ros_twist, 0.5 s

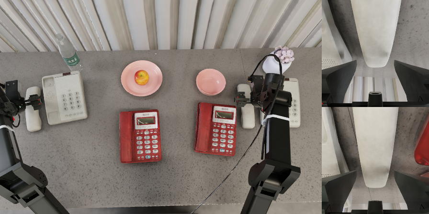R 559 -358 50, 42 1 -91, -1 100 1, 67. L 501 566 60, 55 15 -82, -26 97 0, 66. Camera 152 5 892, 39 1 -92, 4 -100 1

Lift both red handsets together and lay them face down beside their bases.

right_twist: {linear: {x: -0.037, y: 0.022, z: 0.081}, angular: {x: -0.01, y: -0.04, z: -0.03}}
right_gripper: {position: 0.068}
left_twist: {linear: {x: -0.043, y: -0.111, z: 0.080}, angular: {x: 0.00, y: -0.02, z: -0.06}}
left_gripper: {position: 0.067}
